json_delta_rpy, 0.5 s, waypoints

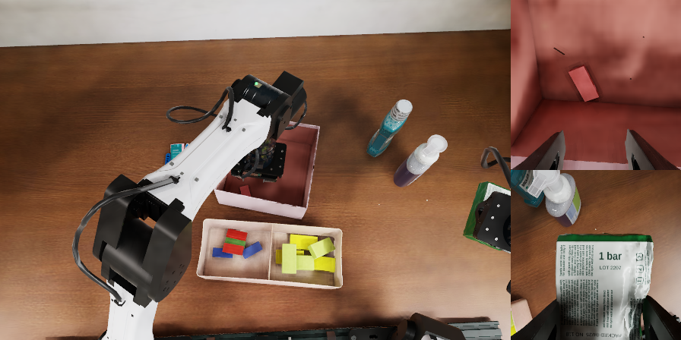R 184 -332 275, 42 -19 -89, -42 -91 0, 49. L 328 18 109, -5 6 -100, -19 -98 -5, 40. Camera 65 22 794, 37 -1 -93, -4 -100 -1

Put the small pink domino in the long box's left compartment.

{"right": {"position": {"x": 0.1, "y": 0.0, "z": 0.0}, "rotation": {"roll": 0.0, "pitch": 0.1, "yaw": 0.1}, "grip": 0.38}, "left": {"position": {"x": -17.9, "y": 18.7, "z": -75.2}, "rotation": {"roll": 0.2, "pitch": 13.9, "yaw": -0.6}, "grip": 0.41}}
